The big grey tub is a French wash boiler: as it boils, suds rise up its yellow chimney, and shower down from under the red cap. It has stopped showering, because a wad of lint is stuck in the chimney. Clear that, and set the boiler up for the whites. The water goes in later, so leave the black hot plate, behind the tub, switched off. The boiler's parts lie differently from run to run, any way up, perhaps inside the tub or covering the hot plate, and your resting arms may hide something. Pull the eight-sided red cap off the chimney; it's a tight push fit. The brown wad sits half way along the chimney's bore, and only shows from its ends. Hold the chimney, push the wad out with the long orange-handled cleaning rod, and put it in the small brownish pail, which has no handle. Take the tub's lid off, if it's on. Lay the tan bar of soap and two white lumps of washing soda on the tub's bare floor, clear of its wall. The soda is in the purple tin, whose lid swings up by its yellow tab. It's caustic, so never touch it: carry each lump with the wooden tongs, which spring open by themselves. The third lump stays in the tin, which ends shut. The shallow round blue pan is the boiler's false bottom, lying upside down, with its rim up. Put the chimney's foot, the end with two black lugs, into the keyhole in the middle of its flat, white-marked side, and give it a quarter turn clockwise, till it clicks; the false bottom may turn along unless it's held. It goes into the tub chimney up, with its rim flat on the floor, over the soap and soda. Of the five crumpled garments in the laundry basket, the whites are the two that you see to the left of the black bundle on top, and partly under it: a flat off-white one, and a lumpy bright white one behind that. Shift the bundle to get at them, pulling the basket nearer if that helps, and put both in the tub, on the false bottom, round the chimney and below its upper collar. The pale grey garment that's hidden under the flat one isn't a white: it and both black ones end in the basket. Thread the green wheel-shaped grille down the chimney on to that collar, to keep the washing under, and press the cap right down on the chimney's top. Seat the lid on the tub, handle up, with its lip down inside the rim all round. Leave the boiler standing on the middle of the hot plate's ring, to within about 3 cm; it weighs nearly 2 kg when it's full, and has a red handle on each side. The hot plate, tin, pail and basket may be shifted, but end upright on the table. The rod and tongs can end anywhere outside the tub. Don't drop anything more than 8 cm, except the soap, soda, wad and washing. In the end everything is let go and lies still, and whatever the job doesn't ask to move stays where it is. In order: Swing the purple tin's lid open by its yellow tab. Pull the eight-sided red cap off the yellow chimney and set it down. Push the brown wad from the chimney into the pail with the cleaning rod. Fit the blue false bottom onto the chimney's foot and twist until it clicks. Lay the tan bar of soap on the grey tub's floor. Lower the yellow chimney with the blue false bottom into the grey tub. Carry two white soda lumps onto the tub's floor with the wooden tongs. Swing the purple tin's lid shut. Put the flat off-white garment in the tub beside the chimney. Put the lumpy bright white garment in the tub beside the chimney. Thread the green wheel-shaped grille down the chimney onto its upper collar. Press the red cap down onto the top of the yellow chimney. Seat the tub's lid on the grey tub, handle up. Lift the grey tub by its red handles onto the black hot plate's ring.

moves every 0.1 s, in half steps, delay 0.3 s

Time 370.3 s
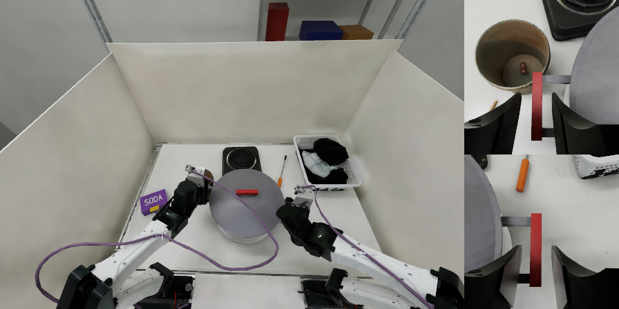C549 R555680336519546587598498480035 L463677357518543588598500480034

R496500502 L495532488494502502500
L495528490494502502500
L498518494
L500506498
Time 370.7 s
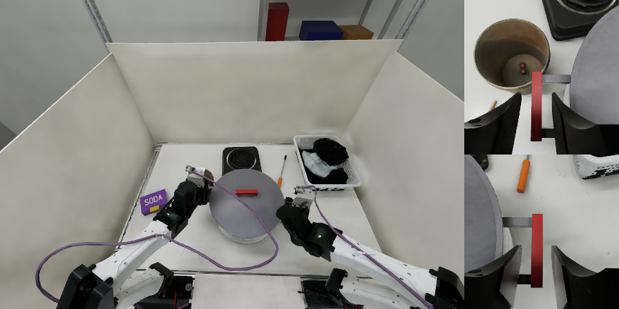C549 R554680336519546587598499480035 L463677357518543588598500480034

hold
hold
R500500500500500500465 L500500500500500502466
R500500500500500500465 L500500498500500502466
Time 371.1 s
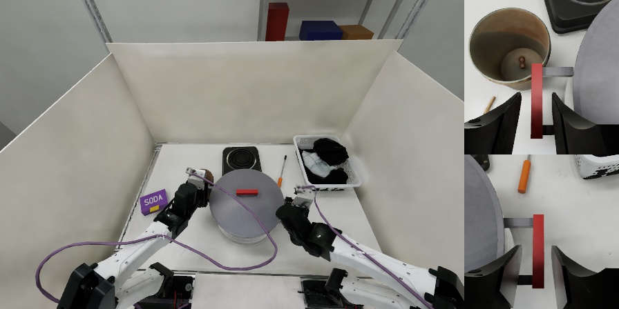C549 R554680336518546587598500479035 L462680356519545587598500479034

R500500500500500500478 L500500498500500500479
R496500500500498502489 L500502498500500500489
R496500500500498502489 L500500498500500500489
R496500500500498502489 L500500498500500500489
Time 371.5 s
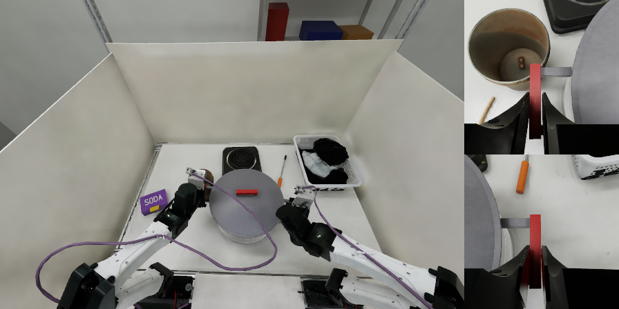C549 R555680336520545587598499479012 L463680356519545587598500479012

R496500500
R496500500
R496500500
R496500500
R496500500
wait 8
R498478500 L498480500
R498458500 L498460500
R498436502 L500440500
R500418502 L502420502
R504398506506504498490 L506398508
R507382510510504497490 L509380516510502499490
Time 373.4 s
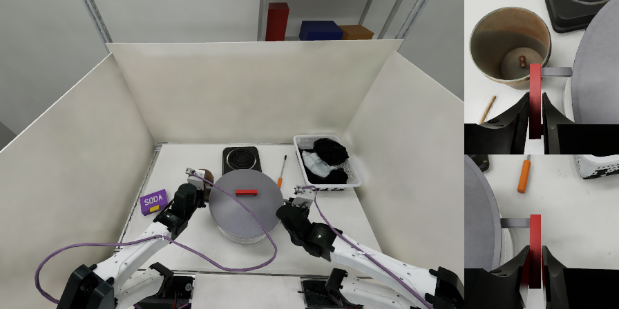C549 R554680336518547587598500480012 L462680355518546587598501479012

R507368516514506499490 L509362522518504497490
R509358520520508499490 L512346529524504497490
R511370523526510501490 L512354537532504494490
R511370527528510501490 L516350541536506494490
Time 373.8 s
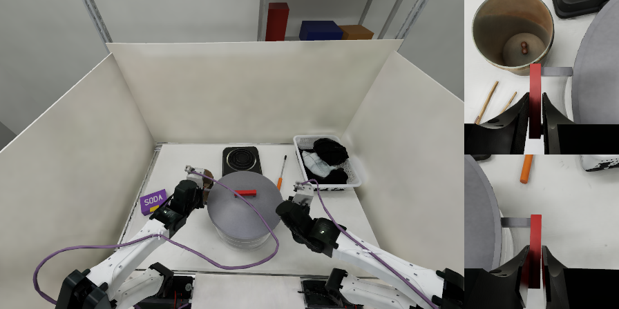C549 R553676334516554583599498483012 L461679351516557581598500481012

R511372527528510501490 L514352541536506494490
R511378527530510500490 L514358541536504494490
R513378527530510500490 L516356543538504492490
R515384527532510500490 L516362545540504492490
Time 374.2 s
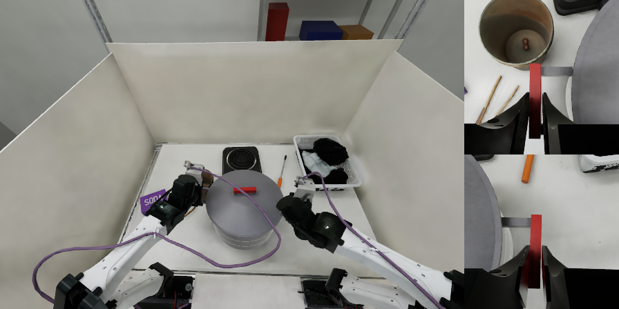C549 R553670333515557581599497484012 L460673350515560579598500481012

R515390527530510500490 L516370545538504492490
R515396527532510500490 L518374545540506492490
R515402527530510500490 L518380545540506492490
R515404527530512500490 L518382545540504492490
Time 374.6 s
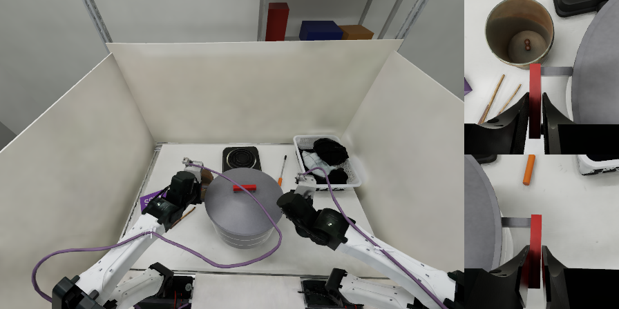C549 R552666333515557581599497484012 L460669350515561578598501481012

R515404527532512500490 L518382545540504492490
R515404527532512500490 L518382545540504492490
R515408527532512502490 L516386545540504492490
R515418525528510503490 L516398543536504492490
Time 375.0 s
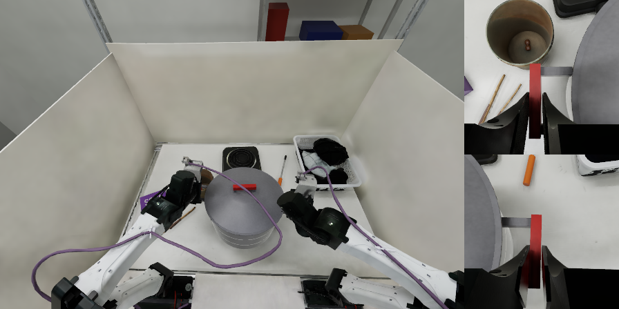C549 R552665333515557581599497484012 L460669350515561578598501481012

R513436519524510503490 L516416537532504492490
R513454513520510503490 L514436529526504493490
R510472509514508503490 L511456523520502493490
R508484508510508503490 L509470516514500493490
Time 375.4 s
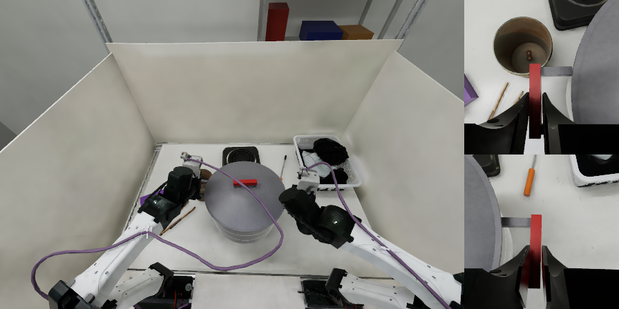C549 R553658335516552584599497483012 L460661353516555582598501480012

R506492506506506504490 L507478512510500493490
R504496504504506504490 L504484508508500496490
R502498502 L504486506506498496490
L502490504504498496490
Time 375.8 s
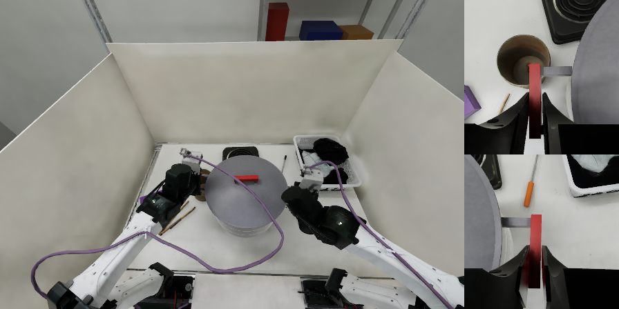C549 R553654336517547587598498482012 L462656355517549585598502479012

L502492502
L502494502
L500496500
L500494500
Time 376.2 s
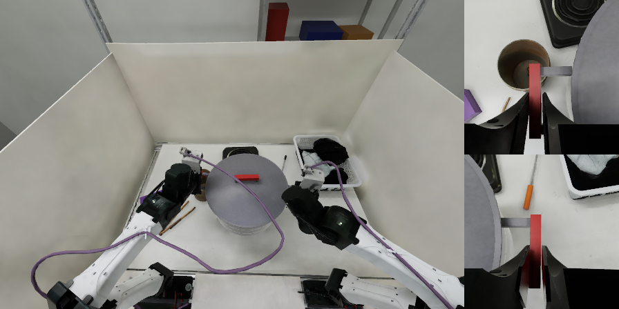C549 R554653336518545587598498480012 L462655356518547586598503478012

L500496500
L500496500
L500496500
L500496500
L500496500
hold
L500496502
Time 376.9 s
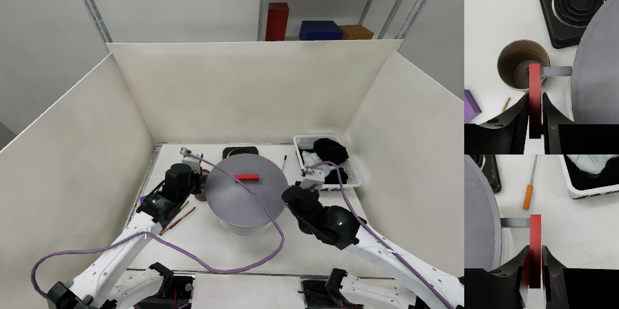C549 R554653336518546587598499480012 L462655356518547586598503478012

hold
hold
hold
R509500520 L511498517
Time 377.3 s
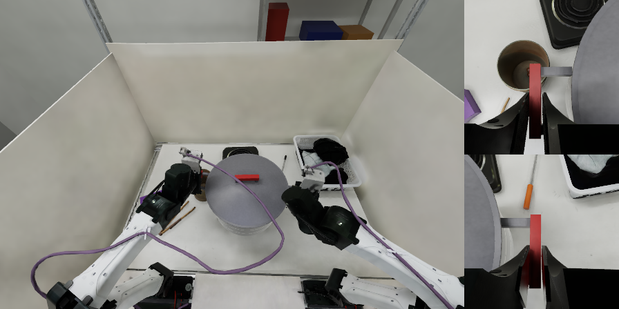C549 R554653336518546587598499480012 L462655356518547587598502479012

R520500535 L520498535
R523500557 L527498557
R526502571 L532506572
R516504583 L522510583
R505508594 L508512588
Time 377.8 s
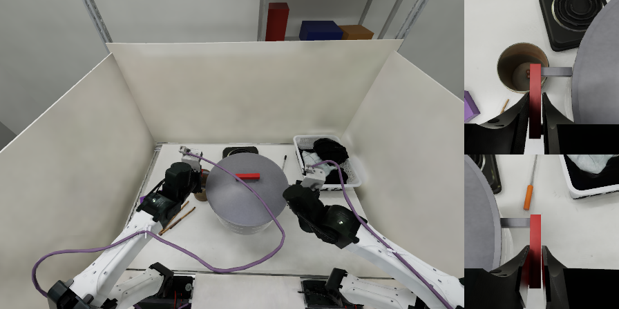C549 R554653337518546587598500479012 L462654357518546587598501480012

R491508603500492498490 L501510592
R483500607502490500490 L493506596
R484490609504488500490 L493498600
R484486609506488500490 L493492602
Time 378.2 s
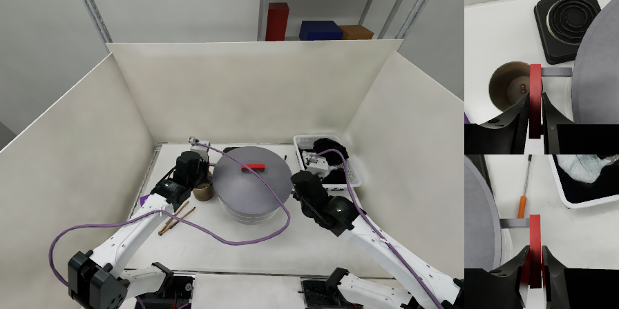C549 R560654348522547586597499476012 L468654369519547586598501479012

R486484609506488500490 L495492602
R484486609506488500490 L493494600
R483488607504488502490 L493496598
R483488607504488502490 L495496598
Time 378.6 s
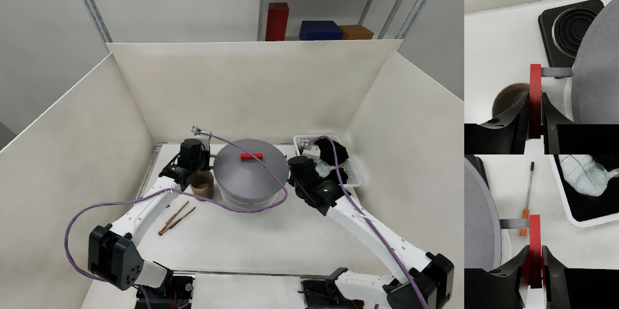C549 R559655361522548585597498475013 L468656381518549586598501479012

R485488605506486502490 L495494598
R485488605506486502490 L495492596
R483490603506486502490 L493494590
R479490601504486502490 L488498587
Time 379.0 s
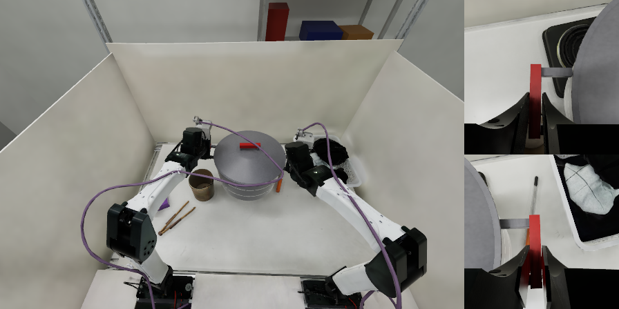C549 R559655377523548584597498475013 L467656398518548586598501479012

R475496595504484502490 L484502581
R475500589504486502490 L484506577
R472506580504486502490 L481512569
R470508576504486502490 L479516563
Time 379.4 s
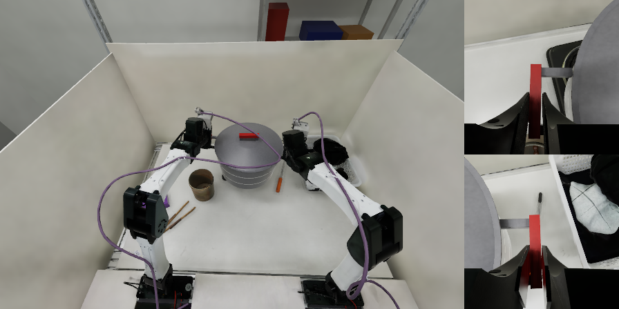C549 R558655392524548585597498474013 L467656413518547586598501479012

R468508572504484502490 L479518557
R467508568504484502490 L477516553
R474498549504484502490 L484508537
R478498541504486502490 L485510529
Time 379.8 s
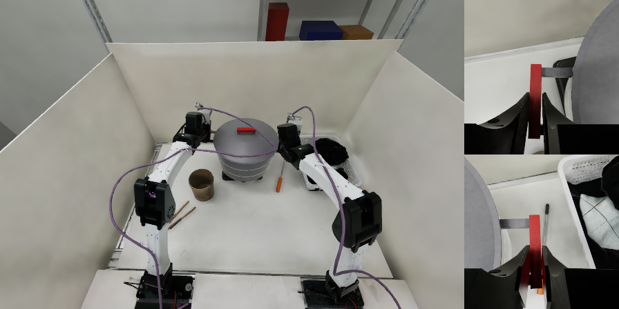C549 R556659403524548585596498474013 L464659425518547586598501479012

R480500533504486502490 L487510521
R481496529504486502490 L487506517
R483500523504486502490 L493510510
R485502517506486502490 L494512506
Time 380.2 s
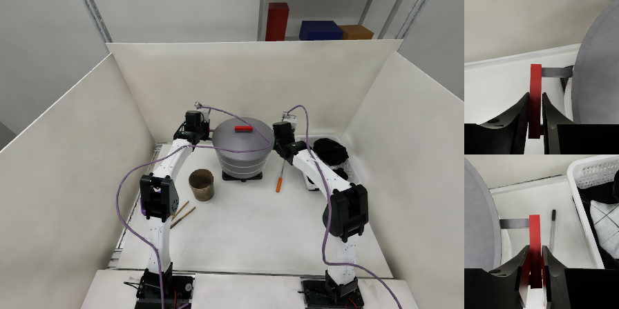C549 R554662410524548584597498474013 L462663431517547586598501479012

R487496515506486502490 L494504504
R487500515506486502490 L494508504
R487506515506486502490 L494514502
R487508515506486502490 L494516502
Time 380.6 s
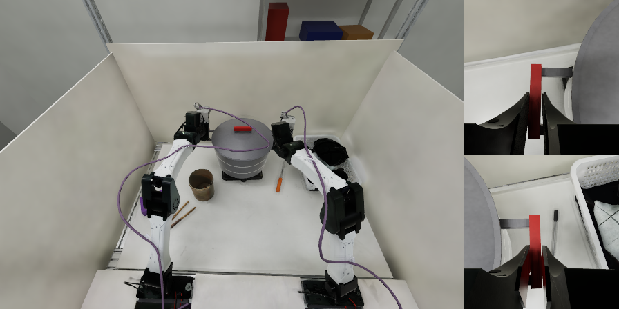C549 R553665411524549584597498474013 L461665432517548586598501480012

R487514513506486502490 L494524502
R489520513504486502490 L494528500
R489520511504486502490 L496530498
R488520509502486502490 L494528496
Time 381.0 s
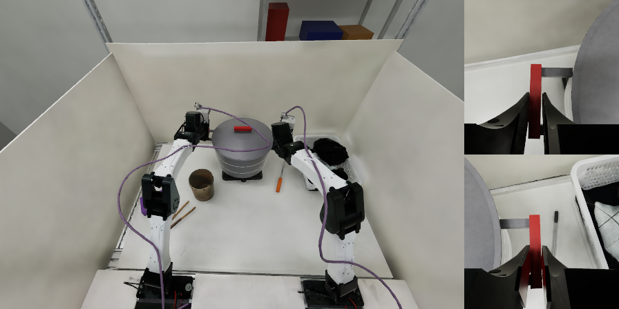C549 R553665412523548585597498474013 L461665433517547586598501480012

R486520507502486502490 L494528494
R486520505500486502490 L492530492
R488520505500486502490 L492530490494502498490
R488520503498486502490 L492530490494502498490
